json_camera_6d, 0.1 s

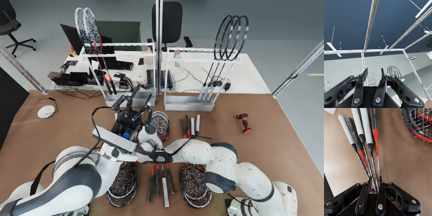R -239 294 1069, -49 49 72, 86 43 29, 28. L -63 -48 468, 45 -89 3, 89 45 0, 47. Camera 1116, 3 -58 -81
{"right": {"position": [-0.239, 0.294, 1.069], "rotation": [0.170, -0.757, 0.631, 0.856, 0.431, 0.287], "gripper": 0.028}, "left": {"position": [-0.063, -0.048, 0.468], "rotation": [0.012, -0.031, -0.999, 0.894, 0.449, -0.003], "gripper": 0.047}}

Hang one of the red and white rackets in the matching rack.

{"right": {"position": [-0.237, 0.296, 1.069], "rotation": [0.165, -0.757, 0.632, 0.857, 0.427, 0.288], "gripper": 0.028}, "left": {"position": [-0.063, -0.048, 0.468], "rotation": [0.012, -0.029, -0.999, 0.894, 0.447, -0.002], "gripper": 0.046}}
